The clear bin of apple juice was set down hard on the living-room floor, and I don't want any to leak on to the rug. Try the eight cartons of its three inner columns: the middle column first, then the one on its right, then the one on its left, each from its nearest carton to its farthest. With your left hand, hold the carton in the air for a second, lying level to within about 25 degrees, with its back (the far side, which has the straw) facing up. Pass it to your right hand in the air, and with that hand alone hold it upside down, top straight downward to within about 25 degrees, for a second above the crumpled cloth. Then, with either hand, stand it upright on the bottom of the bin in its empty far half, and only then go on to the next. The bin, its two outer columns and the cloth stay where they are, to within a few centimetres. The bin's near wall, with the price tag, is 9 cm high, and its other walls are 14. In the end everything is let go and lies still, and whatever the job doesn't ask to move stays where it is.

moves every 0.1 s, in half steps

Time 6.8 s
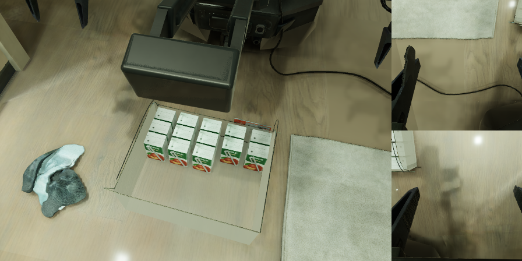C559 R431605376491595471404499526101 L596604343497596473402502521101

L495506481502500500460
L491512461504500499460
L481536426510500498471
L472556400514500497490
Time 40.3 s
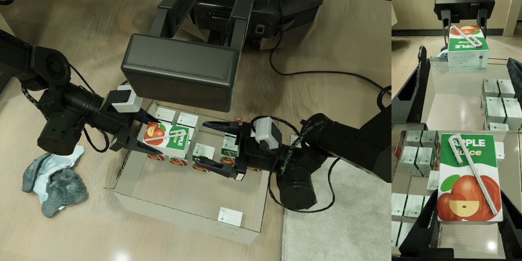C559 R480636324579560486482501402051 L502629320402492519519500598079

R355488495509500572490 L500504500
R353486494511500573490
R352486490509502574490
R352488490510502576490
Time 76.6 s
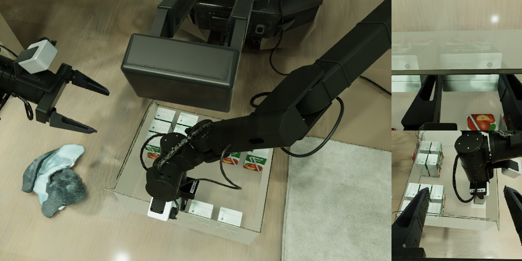C559 R457615327589541483481499402080 L486677303492595470404501528050

L502500500498500500514
L500498500498500500508
L500484502500500500505
L502472501
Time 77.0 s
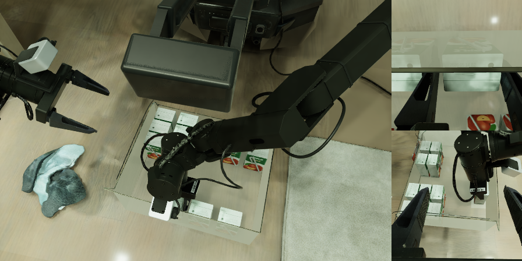C559 R457615327589541483481499402080 L486676303492595469404501527058

L503444505
L500422510
L503428540502500501500
L508448570504502501500
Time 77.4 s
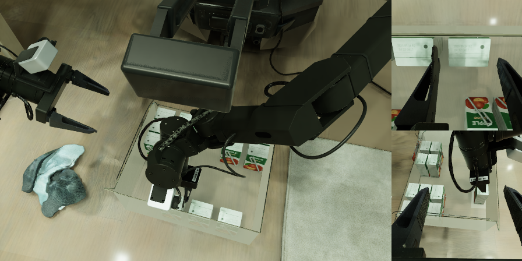C559 R457615327589541483481499402080 L487665304492594468403500526058

L516478611510504498500
L519496639511506495500
L520502647511506495500
L520502647511504495500
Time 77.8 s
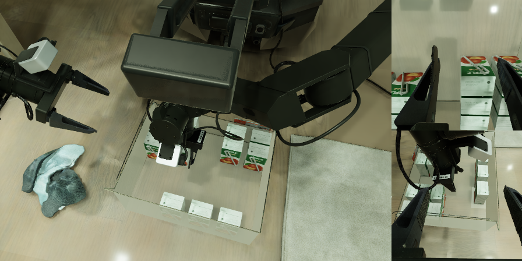C559 R457615327589541483481499402080 L490662329494596475403500526058

L520502647511504495500
L520500645512504497500
L520504629510504498500
L518508611508506498500
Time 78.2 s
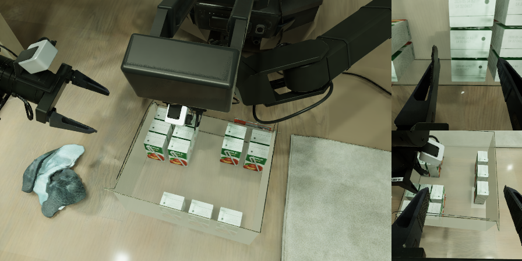C559 R457615327589541483481499402080 L494663354495598481404500526058

L512512567505504497500
L506512535
L503508512
hold
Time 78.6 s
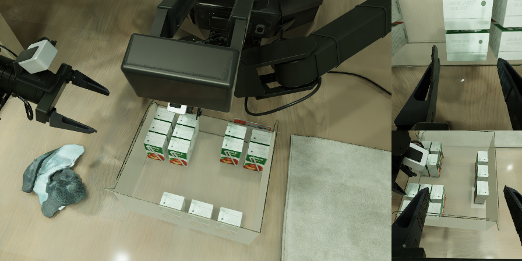C559 R457615327589541483481499402080 L495664362496599484404500528058

hold
hold
hold
hold
hold
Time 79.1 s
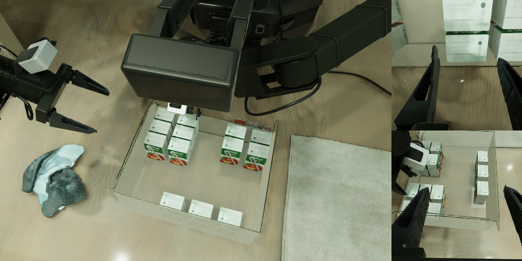C559 R457615327589541483481499402080 L495664361496598483404500528058

hold
L502512500
L504522499
L502530500
L503536497500498500500
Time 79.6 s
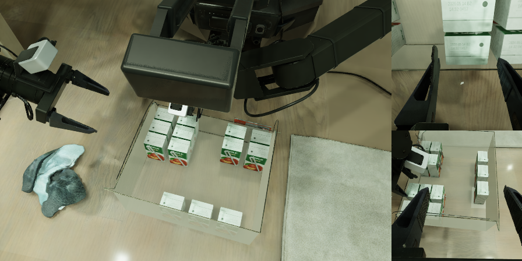C559 R457615327589541483481499402080 L495668362495598483404500528058

L501534496
L499530496
L499530496
L501530498
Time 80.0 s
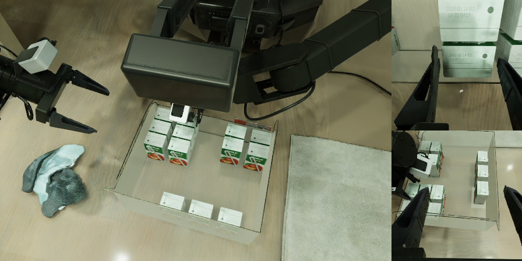C559 R457615327589541483481499402080 L495673361495598483404500526058

L501528498
L501524498
L500514498
L500506500
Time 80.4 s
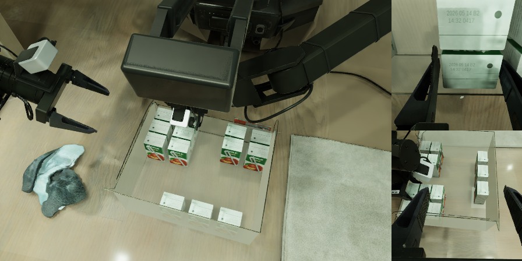C559 R457615327589541483481499402080 L495677361496598483403500526058

hold
hold
hold
L500502500500502500477
L500504500500500500477
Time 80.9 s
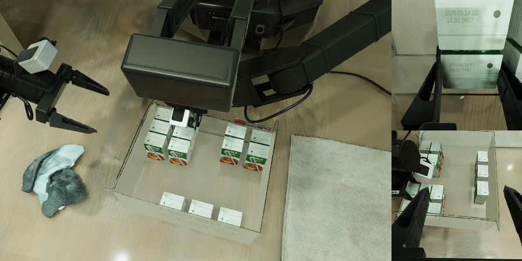C559 R457615327589541483481499402080 L495677361495598483404500527051

L500494500500500500485
L500486500500500500486
L500450500500500500486
L500418498
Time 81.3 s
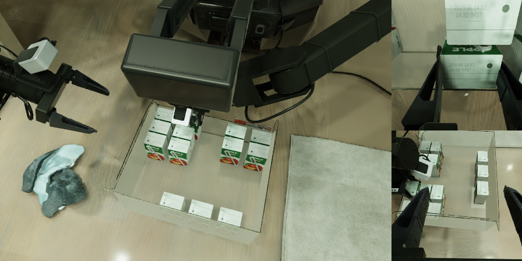C559 R457615327589541483481499402080 L497674361498599483404503527050

L492380494499502506490
L488364491501506512490
L494388475500524527490
L501418459501538539490
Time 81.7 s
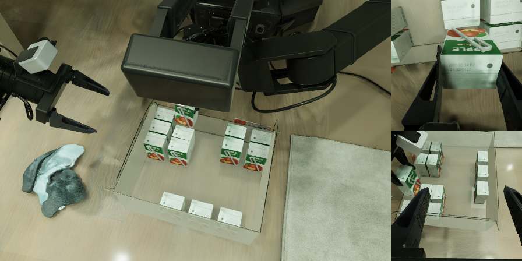C559 R457615327589541483481499402080 L495653359483597485409490540050

L511446444497546548490
L516460439494552553490
L519466434488550554490
L521468433484548555490
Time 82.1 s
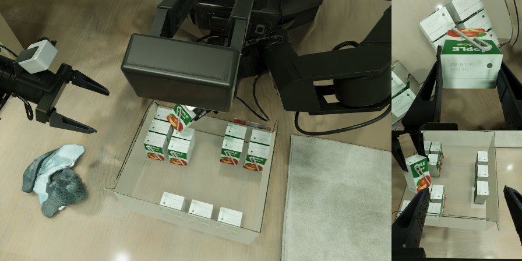C559 R457615327589541483481499402080 L496645348444583495440463571050

R512506497 L519468432478544556490
R522510497 L517466432475542559490
R544516496 L516466430471538560490
R560524494 L518468430467534561490
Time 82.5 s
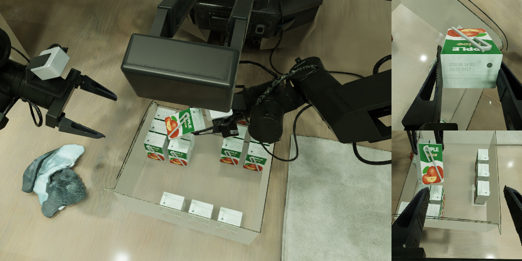C559 R462618326588543482481499402080 L498639337414551507484461591050

R574526493 L516468430466528564490
R579530494 L514470429464524564490
R579530496501498494500 L514470427461518563490
R577530496501498494500 L512470429461512563490
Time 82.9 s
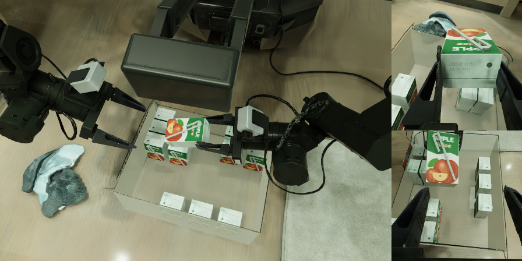C559 R474623324589543482481498402080 L501634328403516516512480597050

R557522499 L508478447470508548490
R541514501 L504488464481504531490
R520508499 L501490485492502516490
R510502500 L498492492496500507490
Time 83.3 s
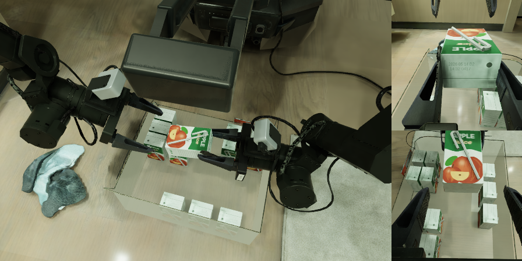C559 R482626324589541482481499402080 L502632320402496518519497598050

R504502501 L497490497
R502502501 L497490497
L498490499
L498490499
L498492499
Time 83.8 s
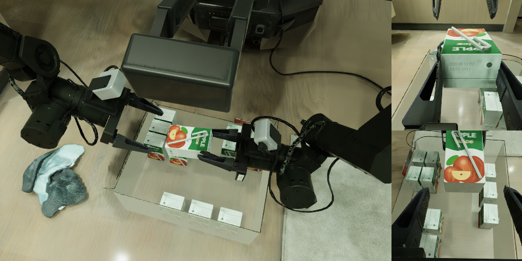C559 R482626324590541483481499402080 L502632320402495518519498598050

L498492499
L498494499
L500496498
hold
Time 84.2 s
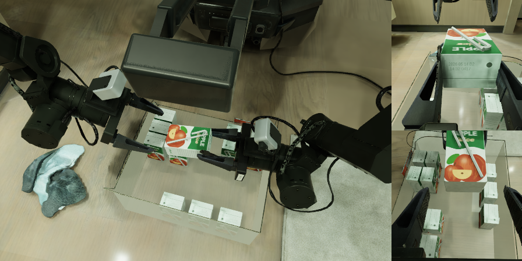C559 R482626324590541483481499402080 L502631320402494518519498598050

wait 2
R506502499
R510504498
R520510497
R527514494
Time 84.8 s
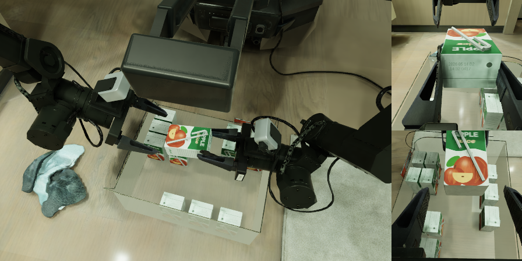C559 R485628323589541483481499402080 L502631320402494518519498598050

R537518493
R543522492
R539520493
R535518494502500500500
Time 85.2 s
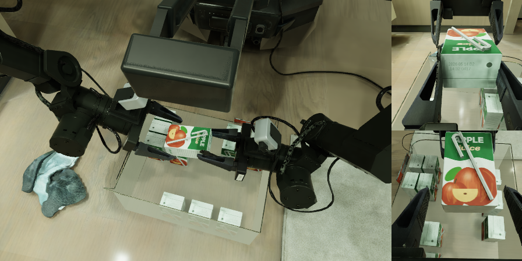C559 R492632322590541483481500402080 L502631320402494518519498598050

R523512494
R517508494
R507504496498500500460
R503502497498500500460
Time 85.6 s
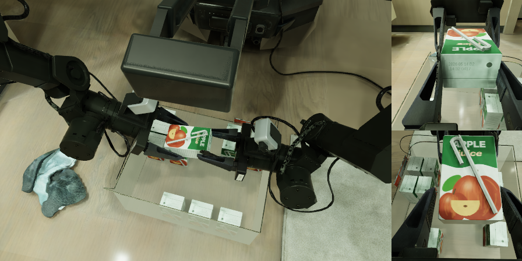C559 R495633321590541483481500402059 L502631320402494519519498598050

R501500498500500502469
R500500500500500502485
R500500500500500500485
R500500500500500500486
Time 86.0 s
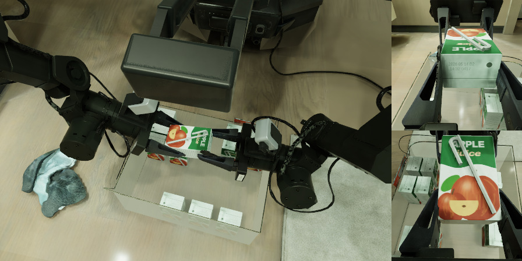C559 R495633321589541483481500402051 L502631320402494519519498598050

hold
L500500500500500500531
L502500500500500500531
R492498502 L502500501500500500523
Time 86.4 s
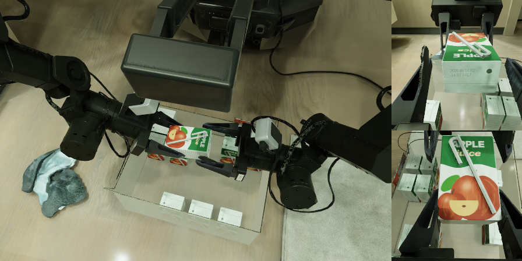C559 R495634322589542483481500402051 L502630320402493518519499598077

R484496502 L504506501
R455498502500500510490 L505508503
R431496502501500520490 L504508501
R395492498506500542490 L502506501
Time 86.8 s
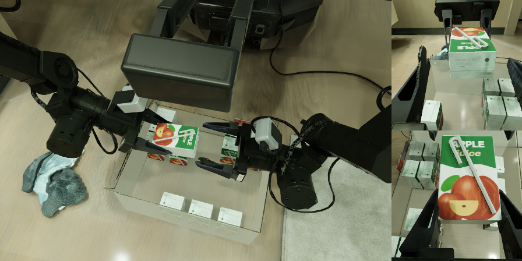C559 R486635323584552486482502402051 L502630319402493518518500598080

R372494497508502560490 L502506501
R359488494508502570490 L501504504
R356486491509500572490
R356486491511500573490
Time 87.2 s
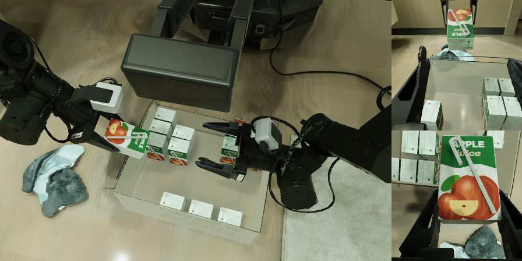C559 R459635325549587493482502402051 L502630319402493518518500598080

R356486489509502574490
R356486491509500574490
R355488495510500576490
R357492495512500575490
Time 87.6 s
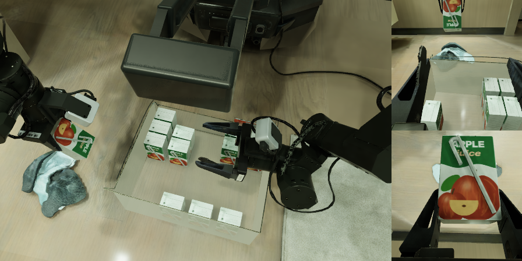C559 R430634325499600501482501402051 L502630319402493518518500598080

R359494496511500573490
R378522498509500564490
R398548504509500553490
R432556510508502535490
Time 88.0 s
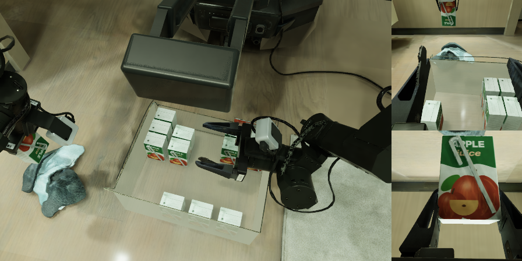C559 R410637324462592506482500402051 L502630319402493518518500598080

R457546508505502521490
R478522501500500510490
R486504495
R493496496
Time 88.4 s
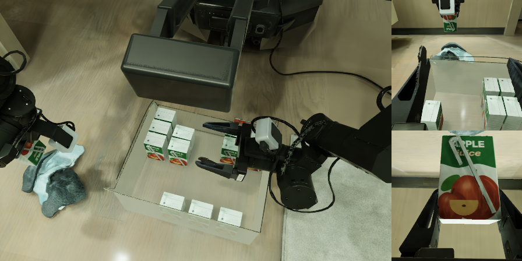C559 R405644326455589509482501402051 L502630319402493518518500598080

R493496497
R493496497
R493494497
R493496497
R495496497
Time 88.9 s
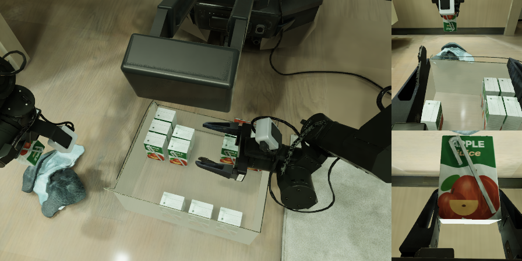C559 R405644326454589509482501402051 L502630319402493518518500598080

R498496499
hold
hold
hold
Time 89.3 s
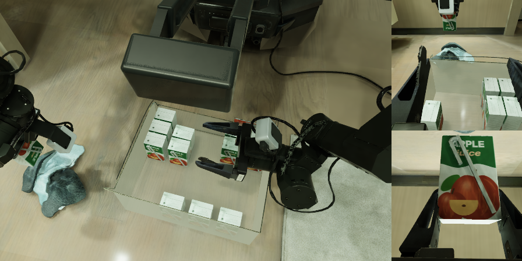C559 R404644326454588509482500402051 L502630319402493518518500598080

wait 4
R510486498499500494490
R518470496498500490490
R546452493494500475490
R571444489492500459490
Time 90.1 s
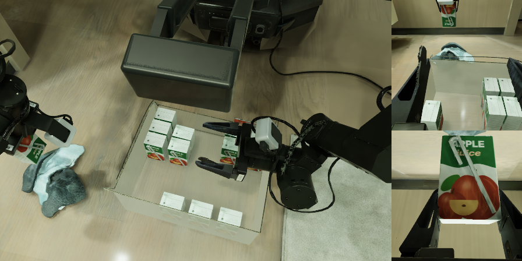C559 R410637325464593507482500402051 L502630319402493518518500598080

R599460491488500441490
R614482496486500431490
R623500498487502427490
R624506504488500425490
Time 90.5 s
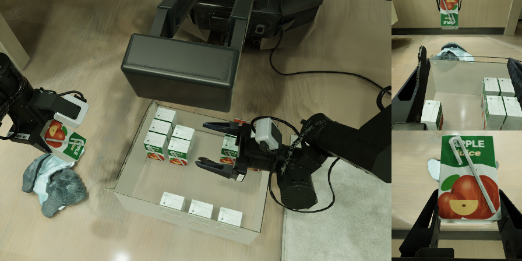C559 R433634323512599497482499402051 L502630319402493518518500598080

R626508501486500425490
R624510504488500425490
R625512507490498424490
R625514507490498424490
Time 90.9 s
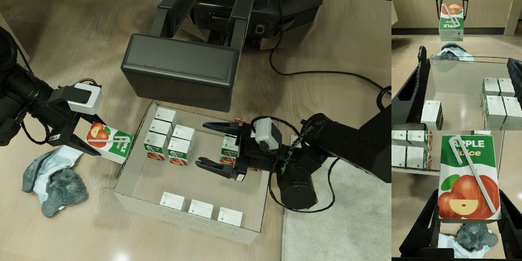C559 R457634322560579487482498402051 L502630319402493518518500598080

R627512507488500423490
R629510507490500422490
R626506509492498430490
R621502506492498438490
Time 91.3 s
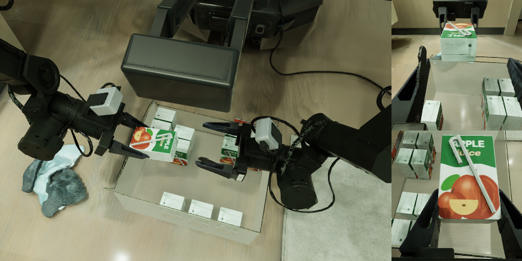C559 R477636321587546482481498402051 L502630319402493518518500598080

R603494502494498458490
R586486498498498476490
R560482494499498486490
R541482492498498490490
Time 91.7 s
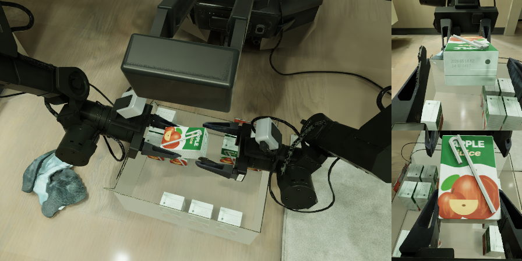C559 R494634321594529482481499402051 L502630319402493518518500598080

R522490499
R515492501
R509496504
R507496504
R507496504
R507496504
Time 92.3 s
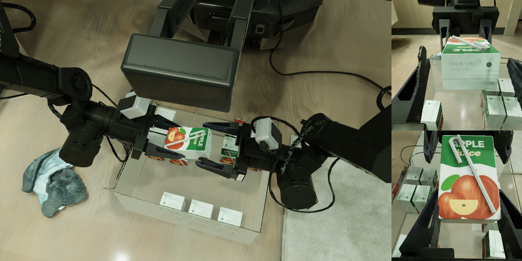C559 R495634321594528482482499402051 L502630319402493518518500598080

R507494503
R504496501
hold
hold
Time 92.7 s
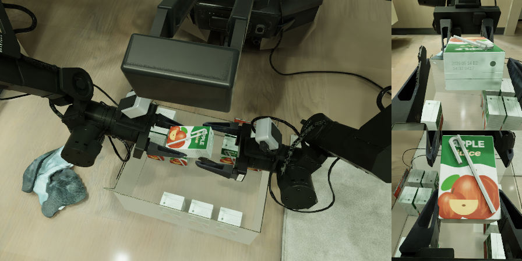C559 R496633321595527483482500402051 L502630319402493518518500598080

hold
L500500502
L501500504
L501500504500500500460
L499500502500500500460
L498500500500500500469
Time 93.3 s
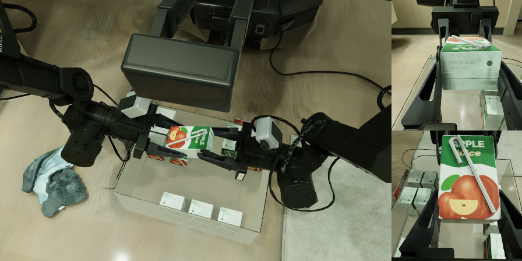C559 R496633321595527482482500402051 L502630320402493519519499598051

L500502500500500500485
L500502500500500500485
L500502500500500500486
R498500500500500500531 L499500502
